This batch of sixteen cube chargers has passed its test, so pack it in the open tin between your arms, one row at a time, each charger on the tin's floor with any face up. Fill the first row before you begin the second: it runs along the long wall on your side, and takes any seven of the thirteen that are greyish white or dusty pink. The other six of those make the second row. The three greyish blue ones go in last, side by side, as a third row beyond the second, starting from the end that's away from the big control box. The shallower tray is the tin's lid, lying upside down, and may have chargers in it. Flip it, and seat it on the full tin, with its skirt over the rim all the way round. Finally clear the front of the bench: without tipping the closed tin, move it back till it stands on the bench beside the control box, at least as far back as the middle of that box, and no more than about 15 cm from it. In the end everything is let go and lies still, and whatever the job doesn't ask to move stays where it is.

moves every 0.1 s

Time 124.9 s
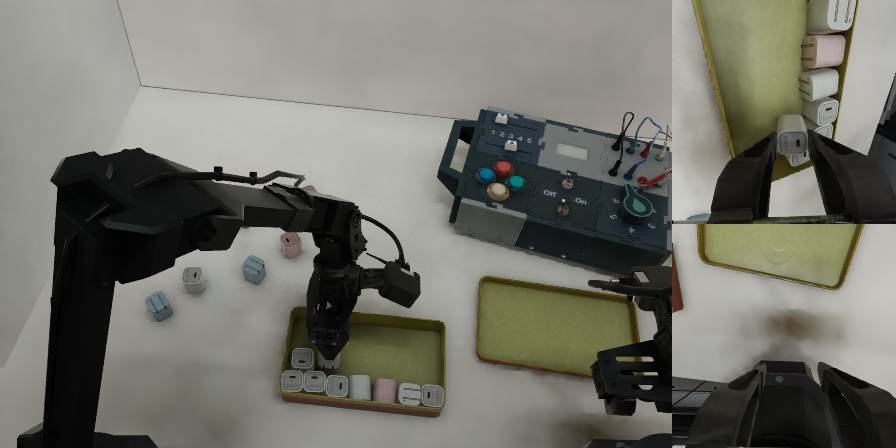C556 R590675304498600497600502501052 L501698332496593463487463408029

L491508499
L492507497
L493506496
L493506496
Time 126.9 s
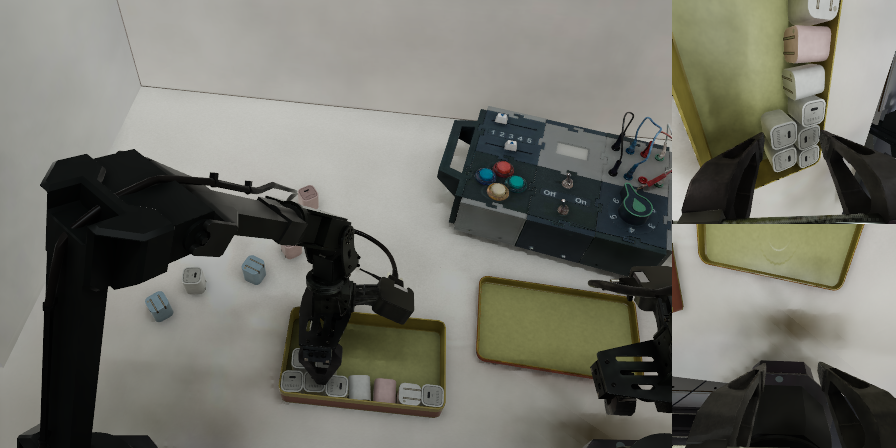C556 R590675304498600497600502501052 L499699326496592462489461409058

L498482502501500500505
L499466501
L491472507503498500500
L483486514506497500500
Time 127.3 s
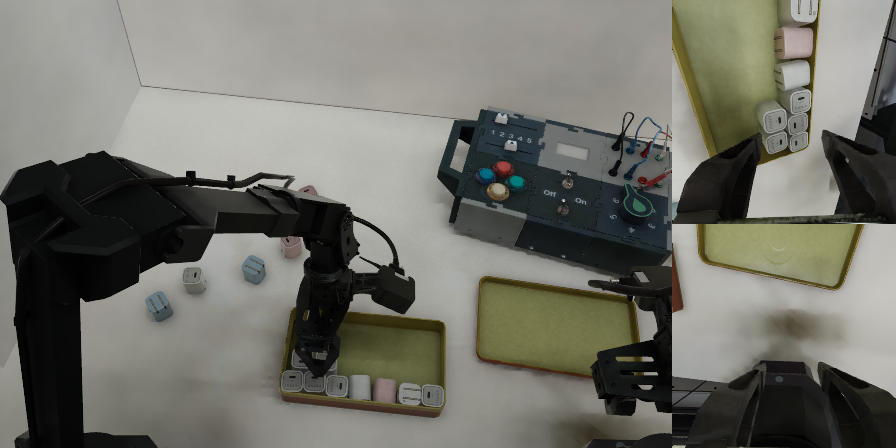C556 R590675304498600497600502501052 L498691327496593463488463408061

L473497521508496500491
L466500524508496500491
L472501519506497500494
L471500519506497500500
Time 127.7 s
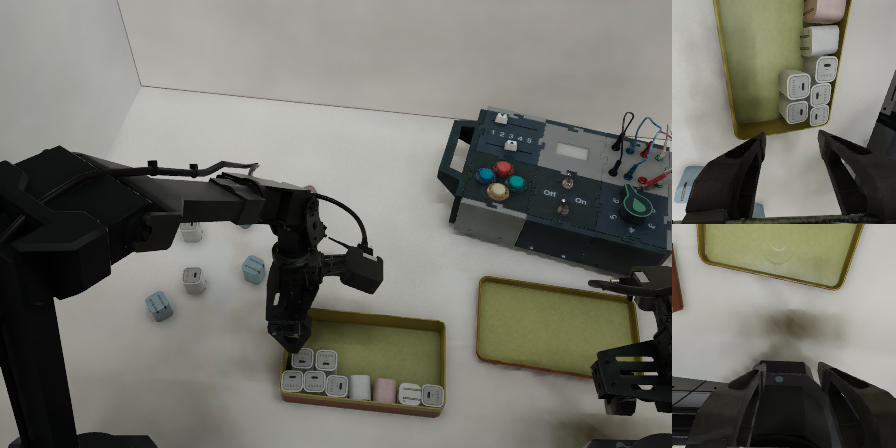C556 R590675304498600497600502501052 L489691335497596471491471405052

L468500520506497500500
L472499518505498500500
L471499518506497500500
L469499520507498500500
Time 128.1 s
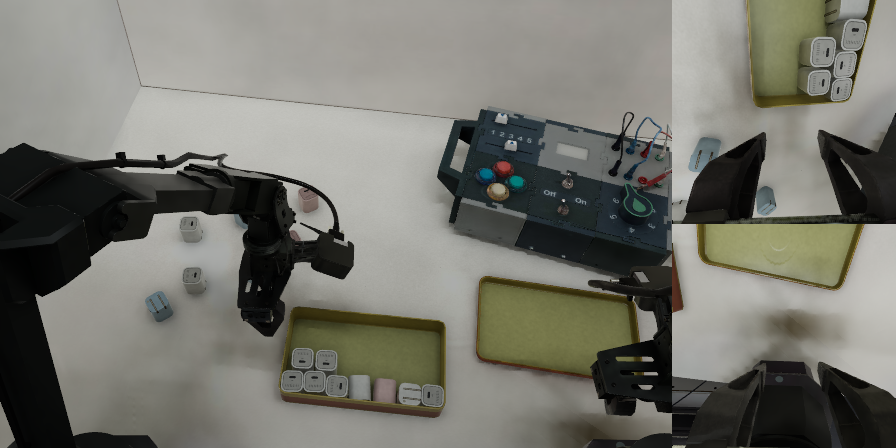C556 R590675304498600497600502501052 L480691341498597478493477403052

L472499517506498500500
L470500519505497500500
L468500520506497500500
L473500517505497501500
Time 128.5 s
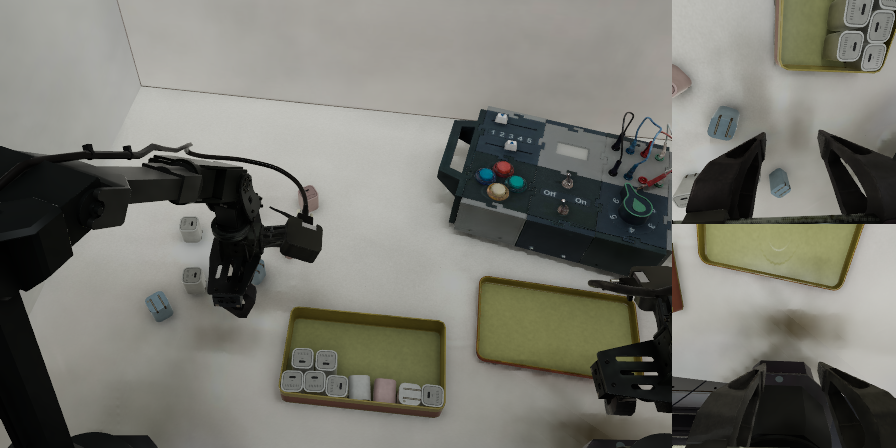C556 R590675304498600497600502501052 L470691348499599484496484401052

L471500518506497501500
L469502520506497500500
L472502517506497500500
L473503516505497500500
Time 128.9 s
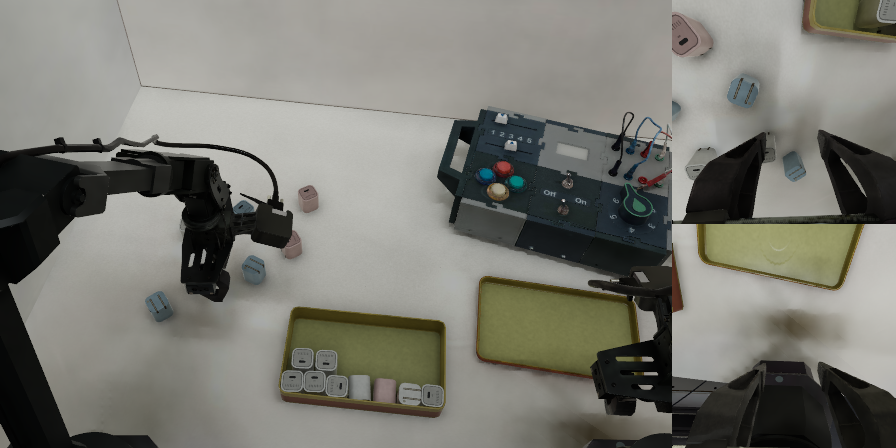C556 R590675304498600497600502501052 L461692355500600491498491400052

L477504514505498500500
L478504514504498500500
L480504512503497501500
L486505508
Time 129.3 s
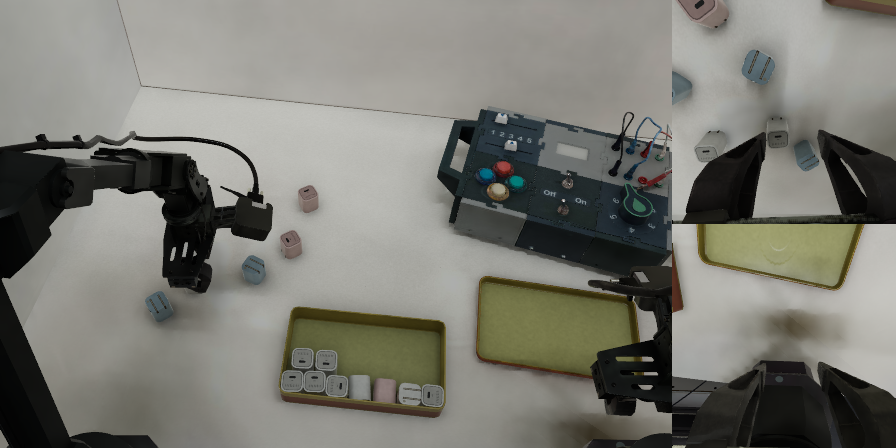C556 R590675304498600497600502501052 L455693359500600495500495400052

L489504508503498500500
L490504508503499500500
L489504507503499500500
L489504505502498500500
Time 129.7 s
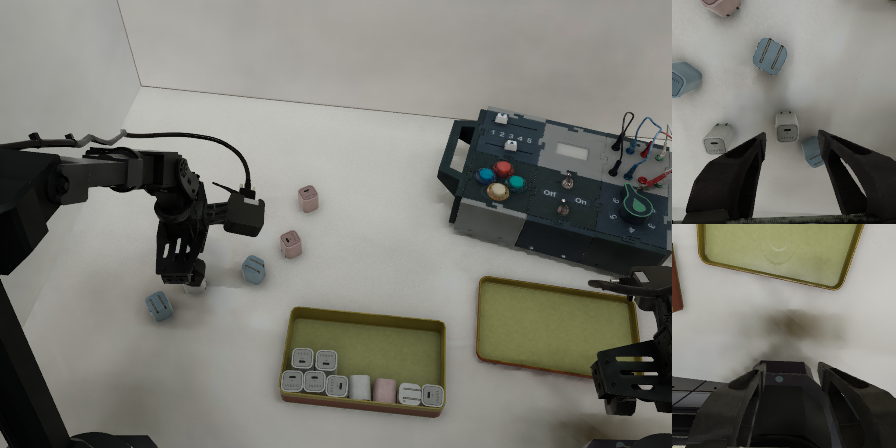C556 R590675304498600497600502501052 L452693361500600499500499400052

L489504505
L490505504502498501500
L491504504
L494503502
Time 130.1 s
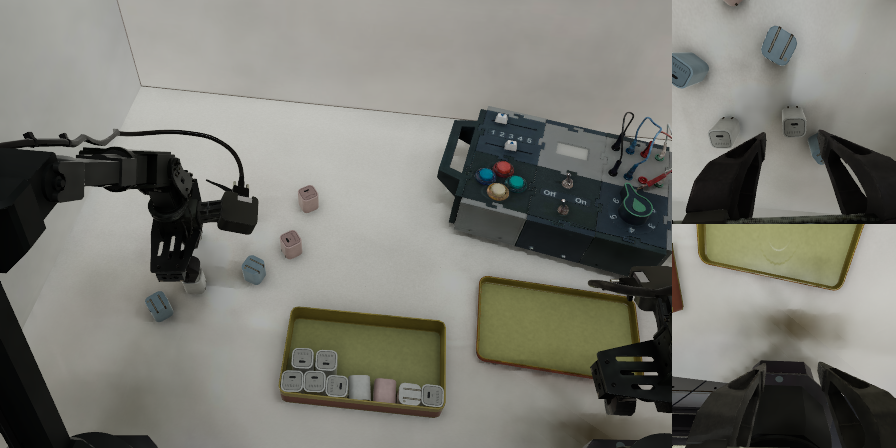C556 R590675304498600497600502501052 L450693363500600502501502400052

L495503500
L496504499
L496504499
L496503499
L496503499
L497503499
L499502499
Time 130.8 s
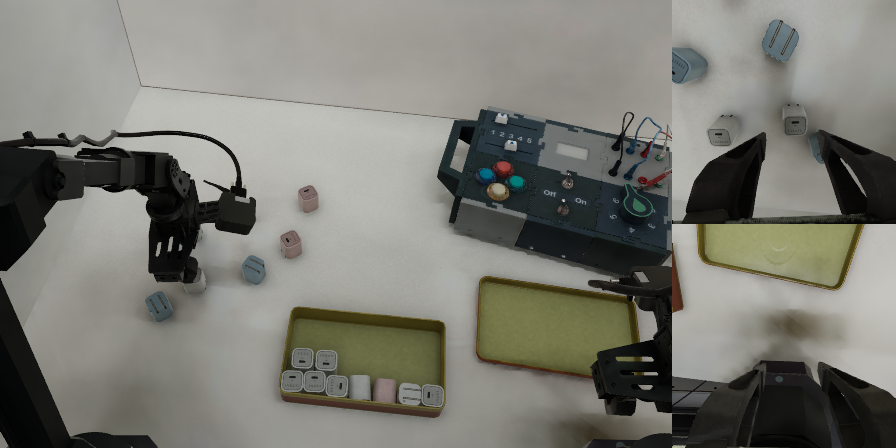C556 R590675304498600497600502501052 L449694363500600502502502400052

hold
hold
hold
L499506497500498499500
L499512494500497499500
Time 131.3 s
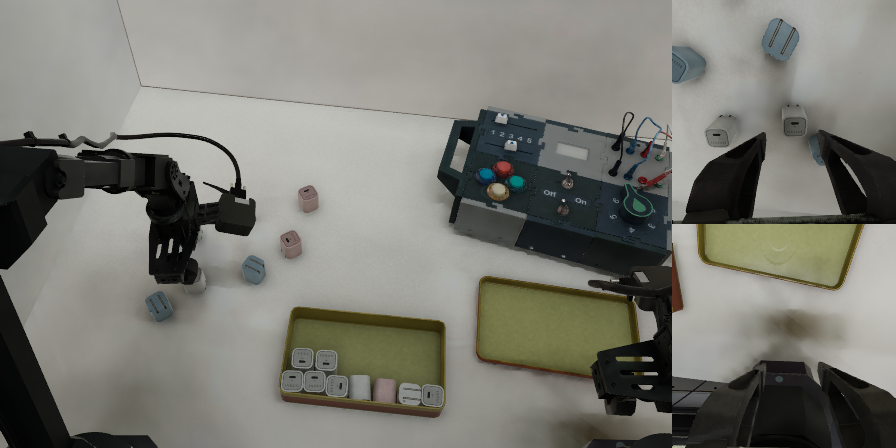C556 R590675304498600497600502501052 L449695363500600502503502400052

L500517495
L500520497
L501517498499499500492
L501513498499500500492
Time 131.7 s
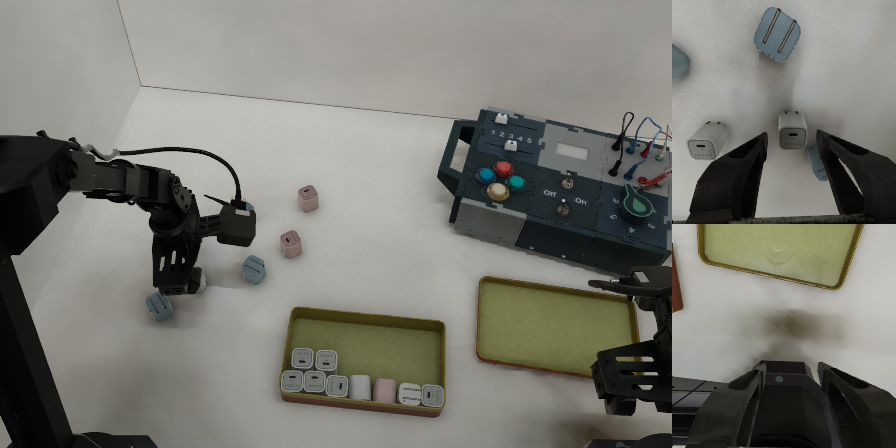C556 R590675304498600497600502501052 L449701362500600501505501400047

L501506499500500500493
L501503499
hold
L501501498
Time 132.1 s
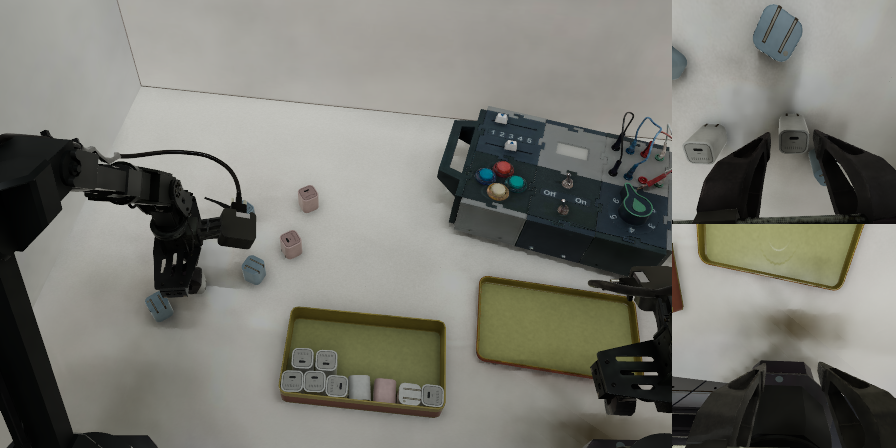C556 R590675304498600497600502501052 L449702362500600502505502400042

hold
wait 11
L500500500500500500493
L500501500500500500493
hold
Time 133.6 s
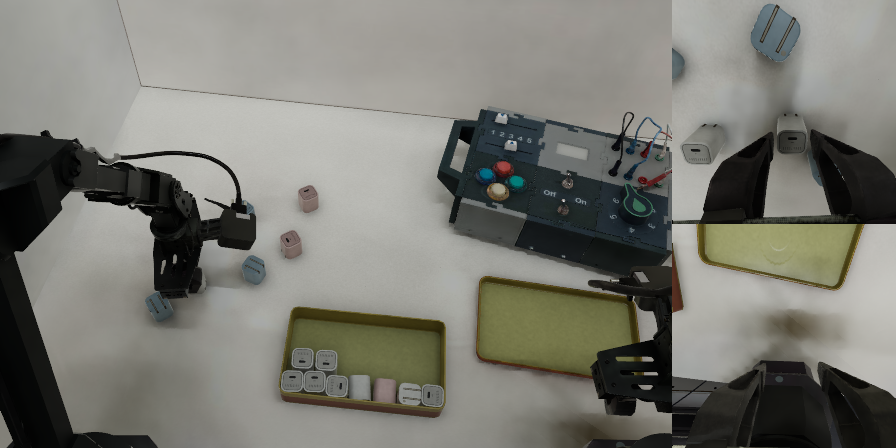C556 R590675304498600497600502501052 L449702361500600502505502400036

hold
hold
hold
L500500500500500500479
L500500500500500500479
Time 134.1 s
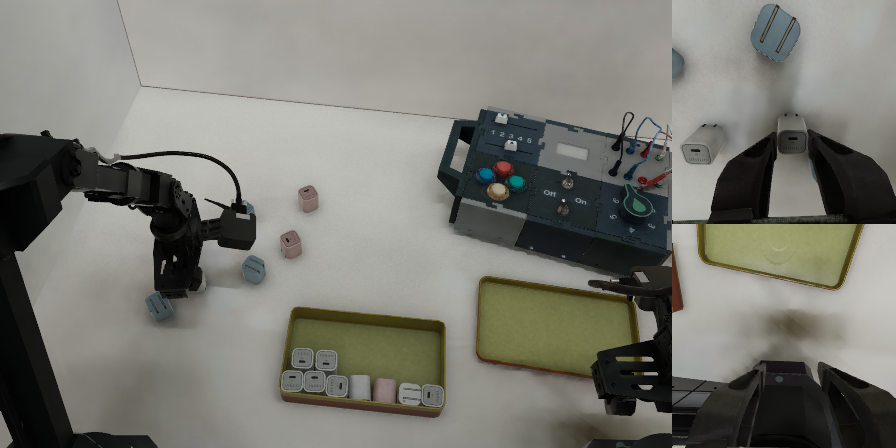C556 R590675304498600497600502501052 L449702361500600501505501400029

L500500500500500500487
L500500500500500500487
L500500500500500500487
L500499500
L500498500
L500486501
L500474501
L504463500498501500490
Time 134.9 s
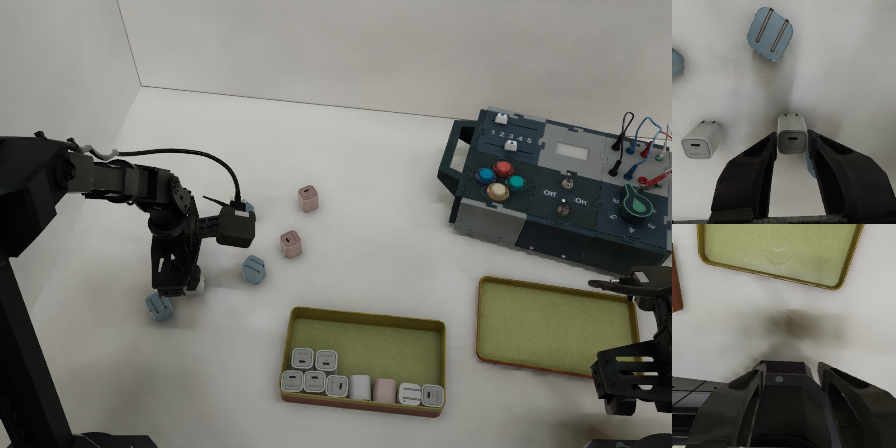C556 R590675304498600497600502501052 L449699360500600499505499400029

L509460500496503500490
L521467496495504500490
L532475491495504500490
L526484494497503500490
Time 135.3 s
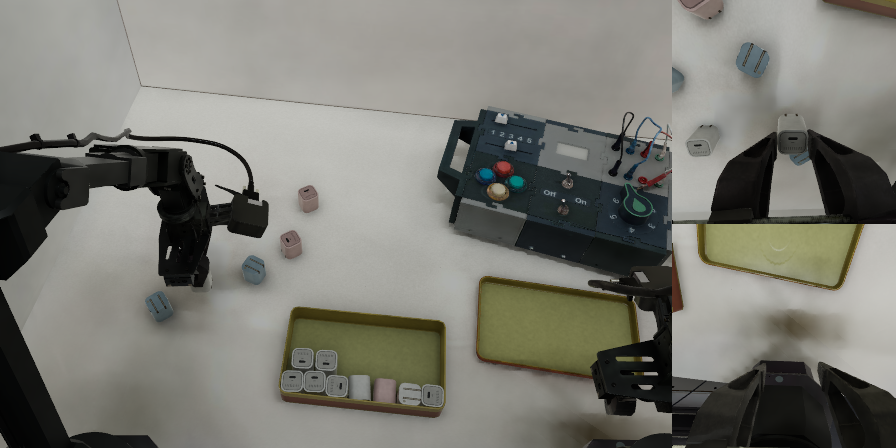C556 R590675304498600497600502501052 L456691356499599490502490401029

L528488494498503500490
L532490492498502500490
L535490491498503499490
L538491489497504499490
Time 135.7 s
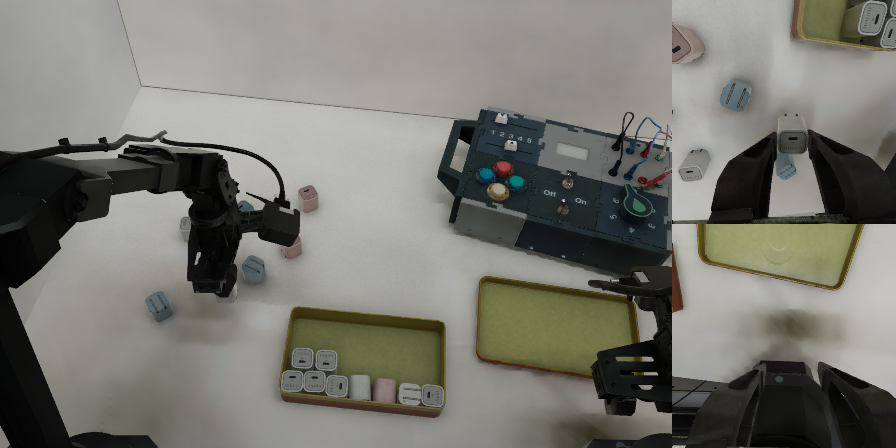C556 R590675304498600497600502501052 L465689351498599484500484401029

L538491489497503499490
L536493489497503499490
L537495488496503499490
L538496486495503499490
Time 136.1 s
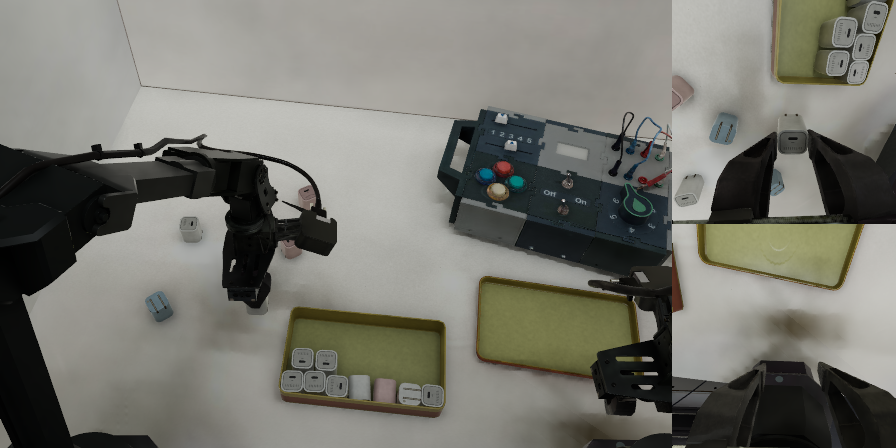C556 R590675304498600497600502501052 L477688346498598479497479402029

L536497487495503499490
L537497486496504499490
L538497485495503500490
L537497486496503499490
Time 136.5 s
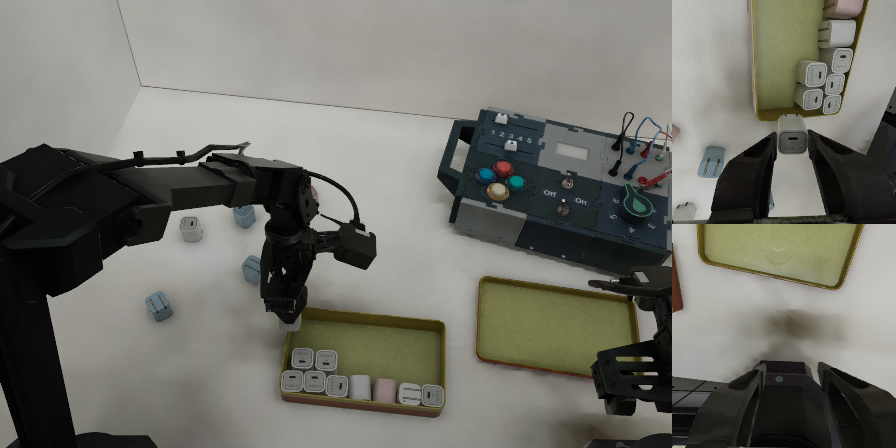C556 R590675304498600497600502501052 L489688340497596473494472404029

L536499487496503499490
L533499489496502499490
L529499490496502499490
L526499492497502499490
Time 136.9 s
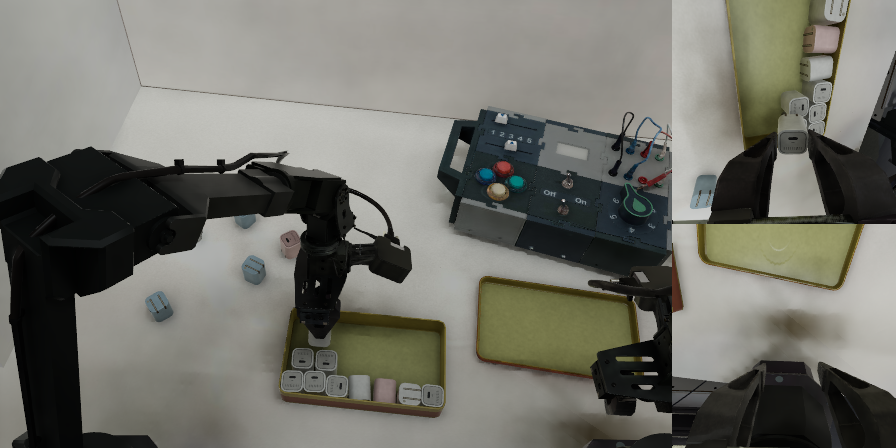C556 R590675304498600497600502501052 L499689335497594467492467406029

L519498495
L516498496499502499490
L515497497498502499490
L515497498498502499490
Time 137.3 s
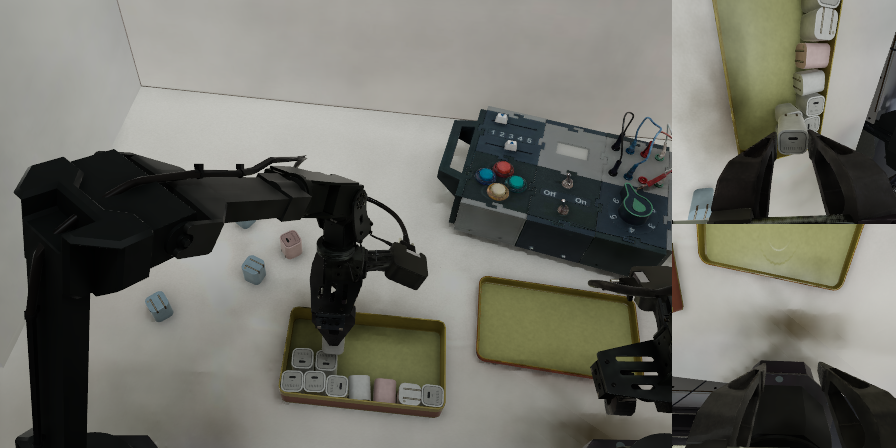C556 R590675304498600497600502501052 L503689333496593464491464407029

L513497498
L513497498499502499490
L513497498498502499490
L513497498
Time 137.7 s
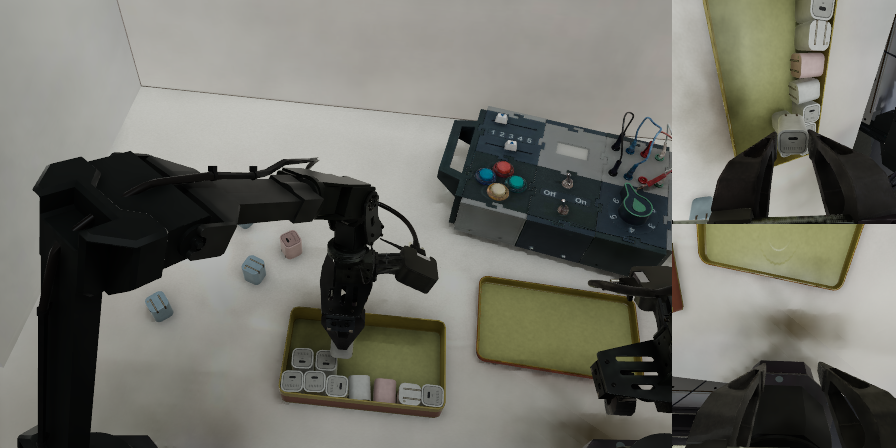C556 R590675304498600497600502501052 L506689332495592462490462408029

L510497499
L508497500
L506496501
L506496502
L506496502
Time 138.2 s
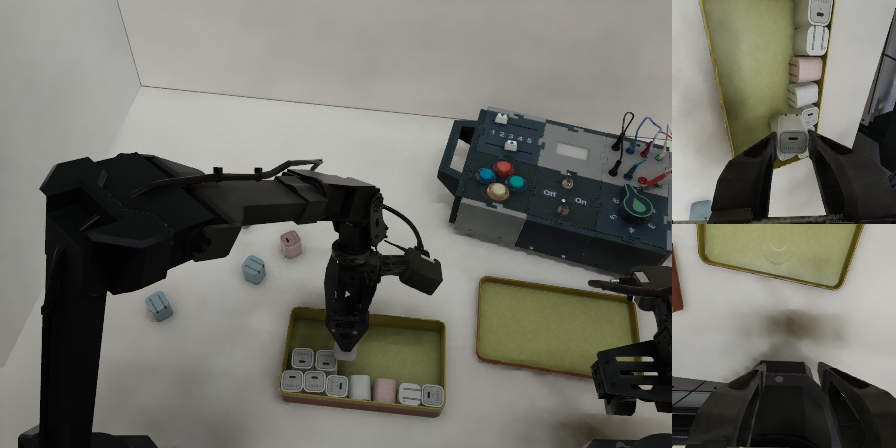C556 R590675304498600497600502501052 L507689332495592462490461408029

L505496502
L504497501
L503498500
L502498501
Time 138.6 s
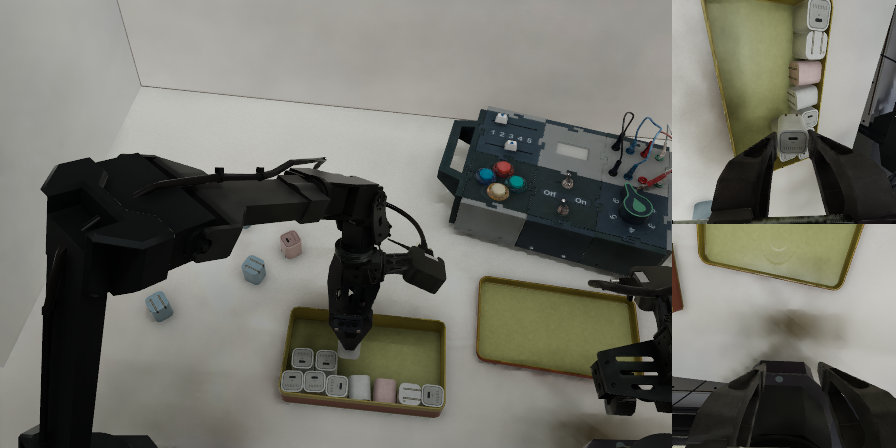C556 R590675304498600497600502501052 L508689332495592462489462408029

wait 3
L502504499
L504509498
L503517498
L501523499
